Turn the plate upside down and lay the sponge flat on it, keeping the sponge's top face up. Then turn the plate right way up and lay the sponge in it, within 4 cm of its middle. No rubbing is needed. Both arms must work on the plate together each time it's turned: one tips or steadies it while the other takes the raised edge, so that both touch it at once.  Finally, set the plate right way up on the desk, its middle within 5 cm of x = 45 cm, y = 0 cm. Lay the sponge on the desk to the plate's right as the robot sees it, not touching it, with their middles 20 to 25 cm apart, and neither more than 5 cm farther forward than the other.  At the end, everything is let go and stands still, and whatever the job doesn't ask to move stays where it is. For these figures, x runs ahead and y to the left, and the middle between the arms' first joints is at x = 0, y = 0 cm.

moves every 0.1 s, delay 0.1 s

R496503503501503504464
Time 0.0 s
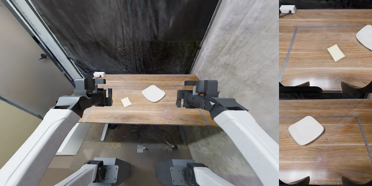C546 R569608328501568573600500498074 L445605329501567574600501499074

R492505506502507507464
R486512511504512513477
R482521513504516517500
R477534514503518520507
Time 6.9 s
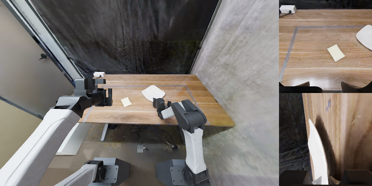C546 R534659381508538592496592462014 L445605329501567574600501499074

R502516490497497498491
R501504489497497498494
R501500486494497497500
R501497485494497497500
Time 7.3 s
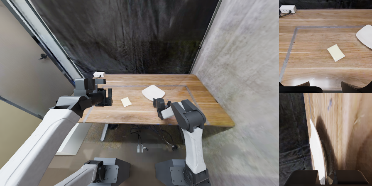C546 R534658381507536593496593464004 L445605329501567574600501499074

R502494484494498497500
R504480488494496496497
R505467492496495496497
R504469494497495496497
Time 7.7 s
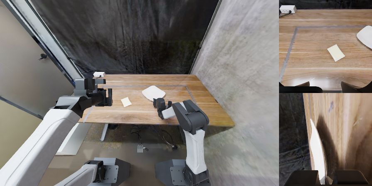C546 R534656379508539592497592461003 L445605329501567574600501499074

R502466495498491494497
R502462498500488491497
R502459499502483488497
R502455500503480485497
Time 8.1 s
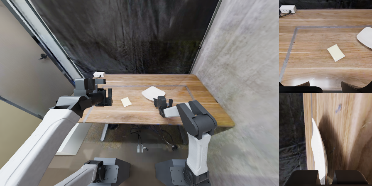C546 R534654377504545589506589455003 L445605329501567574600501499074

R499455500505477484497
R498454499506475483497
R497452498507474483497
R496451498507474482497
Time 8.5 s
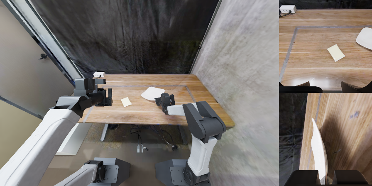C546 R536651376495548587527585455003 L445605329501567574600501499074

R497449498508474482497 L500499500
R497448498509473482497
R498449496510473483497 L498497502502503500484
R499451494510473483497 L495496503503507500484
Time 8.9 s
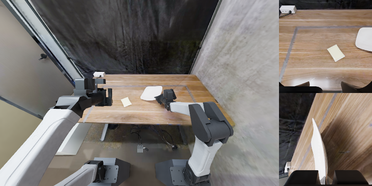C546 R535646375483550585550578463003 L445604329501567575600501499069

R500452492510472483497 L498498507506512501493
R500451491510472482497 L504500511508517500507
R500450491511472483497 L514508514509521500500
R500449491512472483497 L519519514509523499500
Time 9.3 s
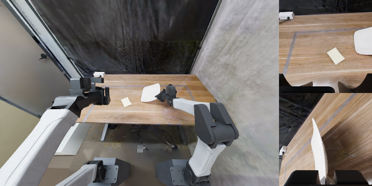C546 R535641373472553580569569479003 L443602332507562578600501491059

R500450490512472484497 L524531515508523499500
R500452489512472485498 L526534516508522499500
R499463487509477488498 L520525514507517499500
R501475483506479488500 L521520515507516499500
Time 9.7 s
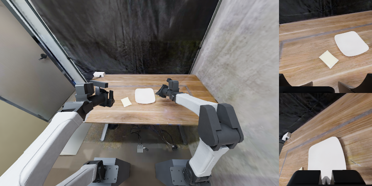C546 R535631374461550577580560502000 L449609336522556580596501472059

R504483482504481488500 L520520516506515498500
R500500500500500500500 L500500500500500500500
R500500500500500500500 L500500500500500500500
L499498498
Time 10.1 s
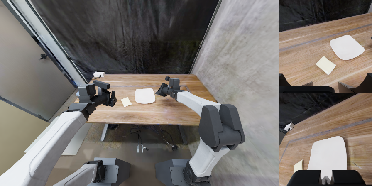C546 R534629373455551574583554513000 L452610340530549582593503464059

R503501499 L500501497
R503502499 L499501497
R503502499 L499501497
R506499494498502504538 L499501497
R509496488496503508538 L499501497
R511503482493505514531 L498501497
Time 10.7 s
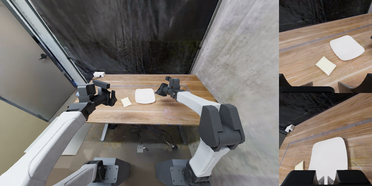C546 R534629373455550574582556512018 L452609340530549582593503464059

R513509476491507519509 L498501497
R513516476492507521500 L499501497
R510518480494506522500 L499501497
R505511486498505520500 L499501497
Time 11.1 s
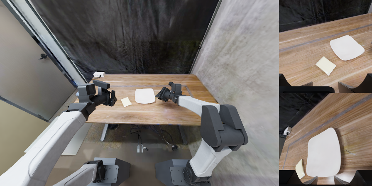C546 R538639367455554571574567497038 L452609340530549582593503464059

R502512490498505521500 L499501497
R501518491496505523500 L499501497
R501524492493505525500 L499501497
R501529492490506525500 L500502498
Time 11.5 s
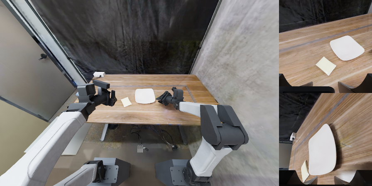C546 R539645364451548573560579488038 L452609340530549582593503464059

R500524493489506526500 L500503498
R498515496490506526500 L500504498
R498504497494503520500 L500504498
R498501498495503517500 L500504498
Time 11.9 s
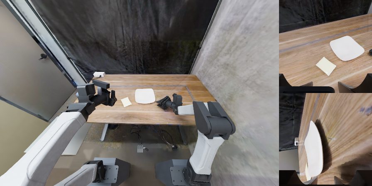C546 R539655363447546571540588473038 L452608340530549582593503464059

R498501497495502515500 L500504498
R499505498495501512500 L500504498
R500509498496500508500 L500504498
R501507500497499505500 L500504498
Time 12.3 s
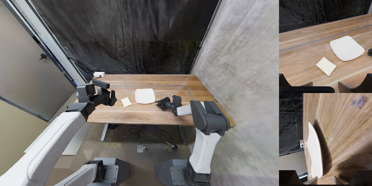C546 R538656364444542571528590468038 L452608340530549582593503464059

R501503502500499504500 L500504498
R501506503 L500504498
R501508503 L500503498
R501508501 L500503498
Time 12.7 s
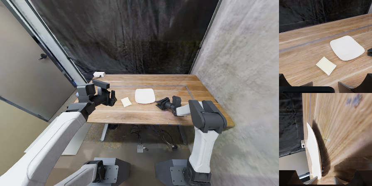C546 R537657365443540572525592469038 L451609339529549582593503464059

R502507499 L500502499
R502507497497500500500
R503508497497500500500
R503508497497500500500
R503508497497500500500
R503507497497500500500
R503508497497500500500
R503508497497500500500
R503508497497500500500
R503508497497500500500
R503508497497500500500
R502507497497499500500
R502507497497500500500
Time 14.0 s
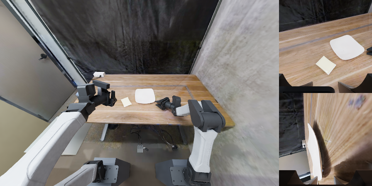C546 R537657366442539572525592470038 L452609339530550582593503464059

R501507497497500500500
R501507497
R502507497497500500500
R502507497
R501507497
R501507497
R501507497497500500500
R502507497497500500500
R502507497497500500500
R501507497497500500500
R501507497497500499500
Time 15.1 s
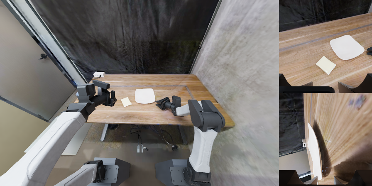C546 R537657366442539571524592470038 L452609339530550582593503464059

R499498500500500499500
R496489503503500499500
R493493509502501498500
R492498514501502498500
R485499520
R481501521498501499500
R480502521497501500495
R480505520496501500495
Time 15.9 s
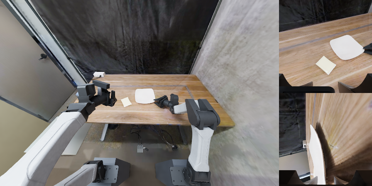C546 R533657372442538572526593472036 L452609339530550582593503464059

R483508516496501500489
R486509513497502500494
R491506509498502500486
R493502507499501501494
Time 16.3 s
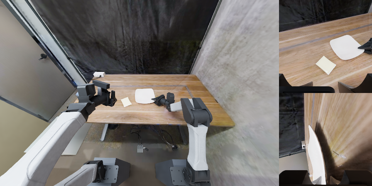C546 R529659378442539572526592471020 L452609339530550582593503464059

R497504500499501500480
R501503496499500501491
R502504494499500500494
R503501492
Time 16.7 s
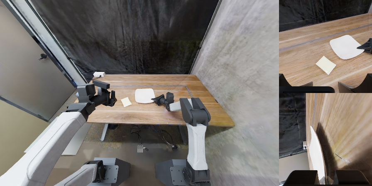C546 R528659379442537573525593473004 L452609339530550582593503464059

R502495492497500500500
R502494492496500500500
R501492491496499500496
R501492491496499500496
R501492491496499500496
R501492491496499500496
R501492491496499500496
R501494491497499500497
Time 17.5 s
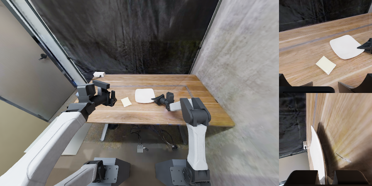C546 R528658379442537573525593472004 L452609339530550582593503464059

R501496493
R501498496
R500499497
R500499497
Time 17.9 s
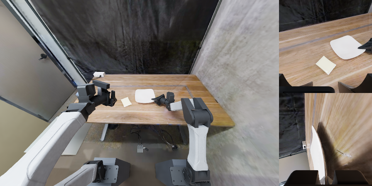C546 R528657378442539572525592470003 L452609339530550582593503464059

R500499498
R501499498
R500499498
R500499498
R501498498
R500499498
R500499498
R500499498
R500499498
R500499498
R500499498
R500499498
R500499498
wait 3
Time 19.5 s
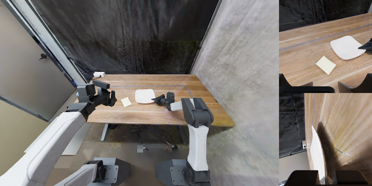C546 R528657377442539571525592470003 L452609339529550582593503464059

hold
R497484502502499499497 L501501503
R493470504504497498497 L502502505501502499500
R493466505505497498497 L502502506
R496462506509495495497 L501500504
R500458510513492492498 L501497502501501500500
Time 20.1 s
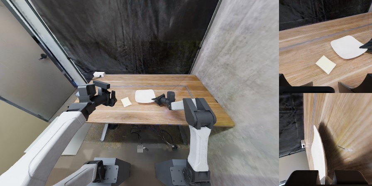C546 R528655376442542569527591468003 L451610339530551581593502464059

R502454511517488488498 L498501504502504500500
R502452511520485486498 L495507506503507500500
R503450510523483485498 L497510509504511499500
R504451509525482484498 L502511511506514499500
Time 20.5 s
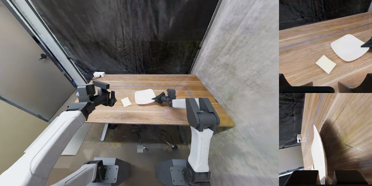C546 R529651374439546564540588475003 L450611340531551580593502463059

R503451508525481484498 L511510514508517498500
R501450507525481484498 L517506516510518498500
R501450506525480484498 L520504519512518497500
R501449505525480485498 L522503521512518497500
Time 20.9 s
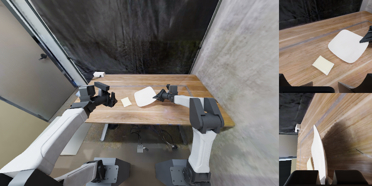C546 R530645373435548559556582495003 L452616343541549577588500453059

R502449506526480485498 L525506523512518497500
R502450507527480486498 L527508524512518497500
R503450507527480486498 L529508524512518497500
R503451507527479486498 L532508523513519496500
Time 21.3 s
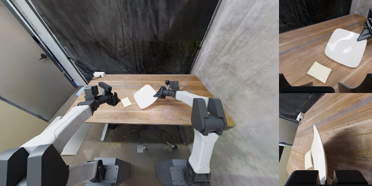C546 R531638372431549553566573519003 L457620349553543573582499442059

R503450506527479486498 L533507522513519496500
R502450506528479487498 L532504522513519496500
R502452505528479488498 L532502522513518496500
R502454504527479488498 L533499524514518495500
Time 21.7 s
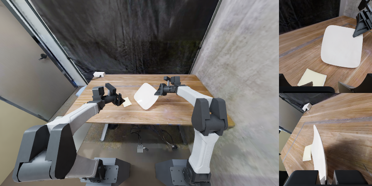C546 R532632371427550547568558544003 L465627354565539566572497431059

R503456504527479488498 L532493525516518495500
R503458505528479489498 L532490525516519494500
R503462505528479489498 L530488523516519494500
R503467504527479490498 L529488521515519494500
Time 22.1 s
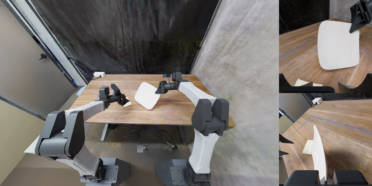C546 R533625370424551541563541566003 L473632359575533557561495421059

R502467504527479490498 L528489517514518494500
R502468505528479491498 L527491514513518494500
R502475506528479491498 L525491512513519493500
R502483507527480491498 L523491510512518493500
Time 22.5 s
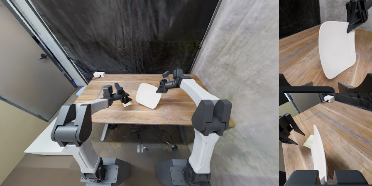C546 R534621368422551535551521583003 L480634364585525547550496413059

R501485508522485494498 L517490507511515495500
R500487510522485495498 L516489505511514495500
R500488511523484495498 L516488505511514495500
R500488512521486496498 L514490505510513495500
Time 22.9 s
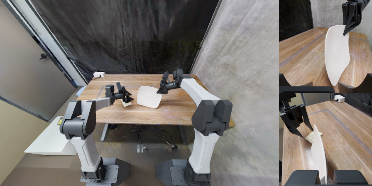C546 R535622367420553530538506592003 L484634366590519538539497408059

R499490513519488497498 L513492503509512496500
R499492514517490498498 L511492502508511496500
R498494515516491499498 L511492502508510497500
R499496515515493499498 L510492503508509497500
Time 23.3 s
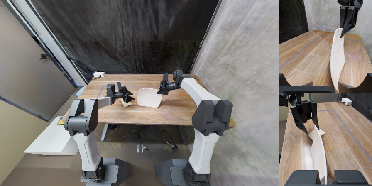C546 R535622366419552526527495596003 L486634366594515531532498405059

R500497516513495499498 L509493502507507498500
R501498515510497499498 L507494502507506498500
R501498515509498499498 L506494502507505499500
R501498514508499499498 L505494502507504499500
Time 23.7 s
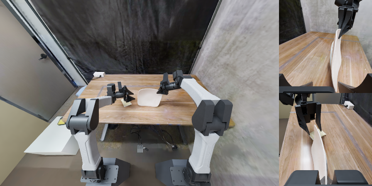C546 R535622366418551525523489597003 L487633366595514528529498404059

R501499514507499499498 L505494503507504499500
R501499514507499499498 L505495503507504499500
R501499514507499500498 L505495503507504499500
R501499514507500500498 L505495503507504499500
